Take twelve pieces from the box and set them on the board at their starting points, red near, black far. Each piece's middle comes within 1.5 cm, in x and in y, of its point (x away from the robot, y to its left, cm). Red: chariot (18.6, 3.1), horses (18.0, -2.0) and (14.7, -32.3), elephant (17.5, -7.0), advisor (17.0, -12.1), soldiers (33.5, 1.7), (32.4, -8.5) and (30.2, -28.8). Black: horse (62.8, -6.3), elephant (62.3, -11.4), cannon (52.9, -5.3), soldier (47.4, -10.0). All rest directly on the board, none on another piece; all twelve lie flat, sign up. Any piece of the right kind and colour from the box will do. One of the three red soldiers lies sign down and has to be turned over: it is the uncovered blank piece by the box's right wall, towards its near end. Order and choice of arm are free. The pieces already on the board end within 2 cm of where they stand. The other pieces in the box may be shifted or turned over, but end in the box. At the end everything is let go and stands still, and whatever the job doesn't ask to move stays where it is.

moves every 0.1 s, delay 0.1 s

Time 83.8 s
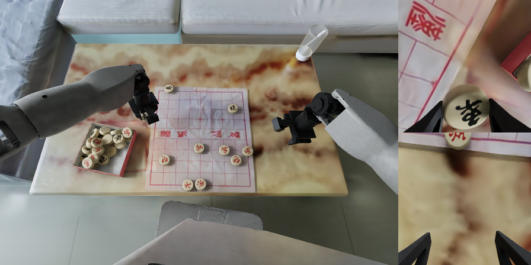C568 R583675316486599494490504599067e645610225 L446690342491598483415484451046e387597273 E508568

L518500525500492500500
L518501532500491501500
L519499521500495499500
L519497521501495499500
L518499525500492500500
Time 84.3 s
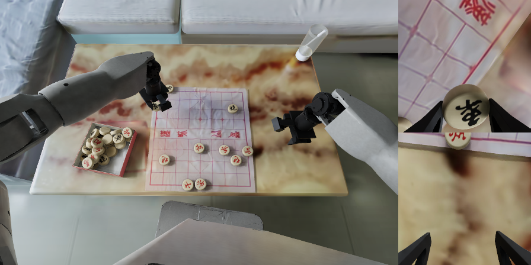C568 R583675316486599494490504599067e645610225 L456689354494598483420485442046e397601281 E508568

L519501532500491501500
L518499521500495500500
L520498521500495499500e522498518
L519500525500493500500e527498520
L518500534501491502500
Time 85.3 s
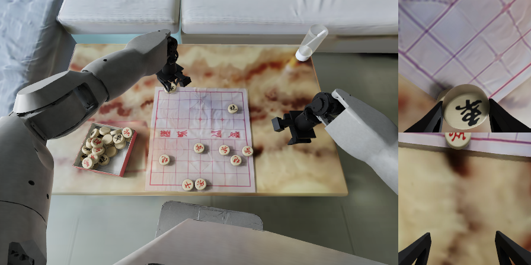C568 R583675316486599494490504599067e645610225 L470690378497598481435484425046e423603297 E508568

L517509517500495500500
L513509515500495500500
L508507510500497500500
L504508504
L500509502500498500500
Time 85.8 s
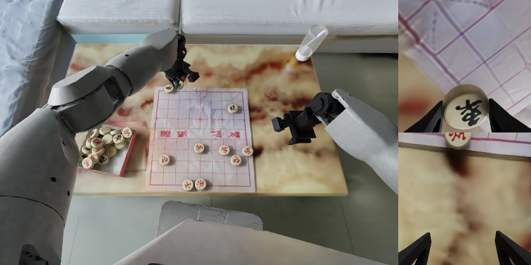C568 R583675316486599494490504599067e645610225 L477693384499598481441484421046e437604301 E508568

L498510500
L498510500
L500508499
L501509499
L500509499
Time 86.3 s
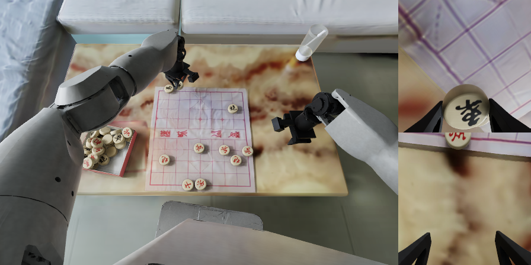C568 R583675316486599494490504599067e645610225 L477696385499598481442484420046e440604301 E508568

L499507499
L499504499
L499503500
L498502500
L499502499
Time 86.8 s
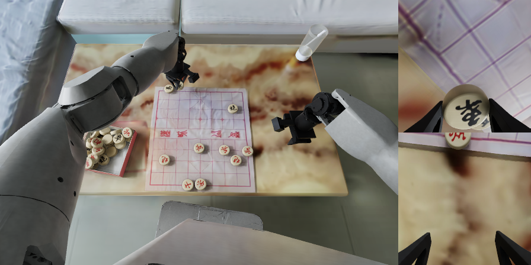C568 R583675316486599494490504599067e645610225 L477697386500598481442484420046e441604301 E508568

L499502499
L499502500
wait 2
L500503498
L499507496
L499510496
L499512497
L500509499
L502507500
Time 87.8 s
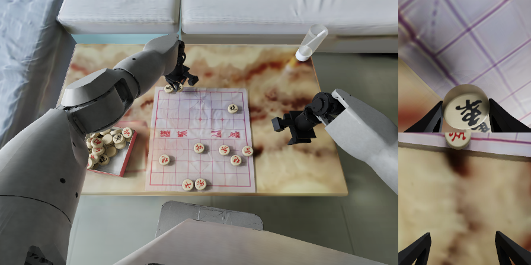C568 R583675316486599494490504599067e645610225 L476701385499598481443484420046e443605301 E508568

L502507500
L500506500
L501505500
L501506500
L501504500500500500522
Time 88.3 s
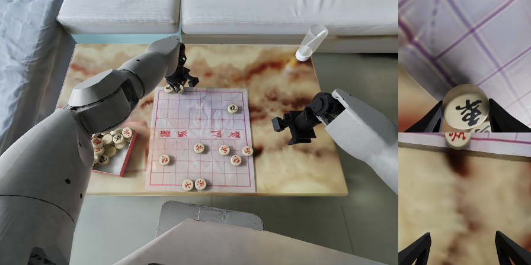C568 R583675316486599494490504599067e645610225 L476704385499598481443484420046e446606301 E508568

L501501500500500500522
L500500500500500500515
hold
hold
hold
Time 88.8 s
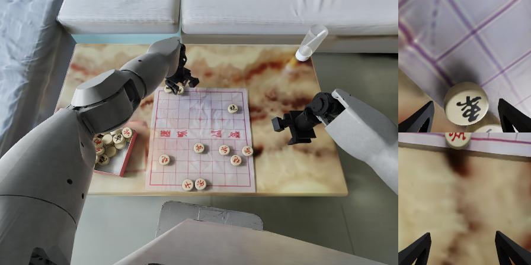C568 R583675316486599494490504599067e645610225 L477704385499598481443484420066e447606301 E508568

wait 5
L500495503
L501490505
L501488505
L501489503
L499479503
L497471502501501499500
L486473493503504499500
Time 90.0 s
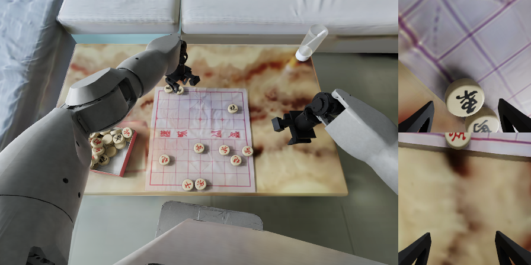C568 R583675316486599494490504599067e645610225 L478699385499598480441483421066e442605301 E508568

L475479483503505499500
L467484475502506499500e435495481
L463492469502506499500e438495477
L463496467502506500500e442495475
L466497467502507499500
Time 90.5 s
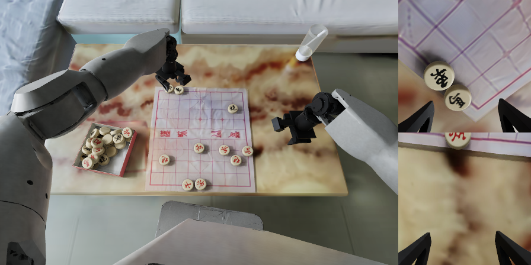C568 R583675316486599494490504599067e645610225 L469688378500599486434489426066e419602295 E508568

L476498477501504500500
L477499479501504500500
L478498475502506499500
L477497471503507498500
L475500478501504500500
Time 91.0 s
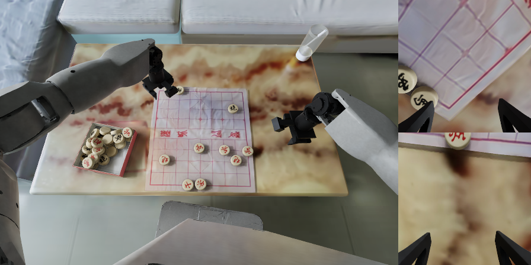C568 R583675316486599494490504599067e645610225 L459686366501599490426494433066e401599286 E508568

L474501477501504501500
L477499475502506499500
L477497470502508498500
L477500477501505500500
L474500478501504500500
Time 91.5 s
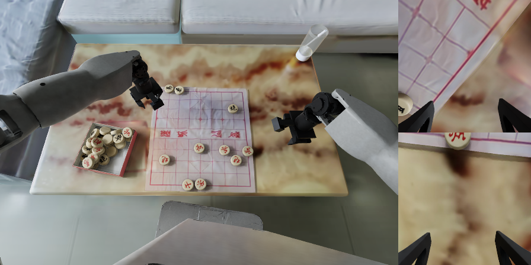C568 R583675316486599494490504599067e645610225 L447686354501600493420497440066e387594276 E508568

L477498476502505499500
L476497470502507499500
L476500476500505500500
L476500477500504500495
L478498476502505499495
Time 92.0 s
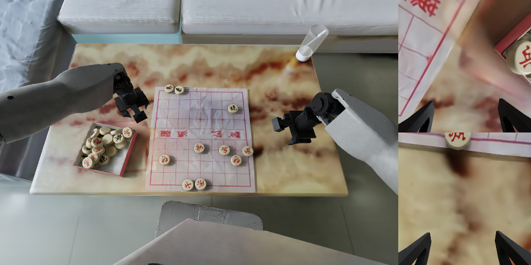C568 R583675316486599494490504599067e645610225 L436685343501600496416499446066e375587266 E508568

L476497470502507499490
L476499476501505500493
L475499476501504500495
L477498475502506499500
L477497469501507499500
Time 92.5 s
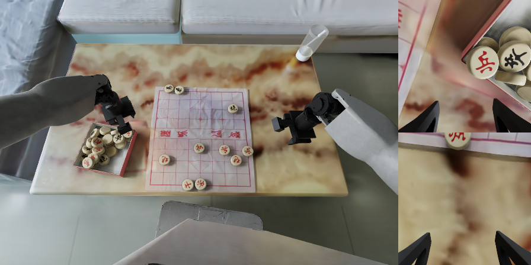C568 R583675316486599494490504599067e645610225 L427684333503600500411503455055e367580256 E508568

L476499476500504501500
L477499477501504500500
L478497475502506499500
L476497469501507499500
L475499475500504500500
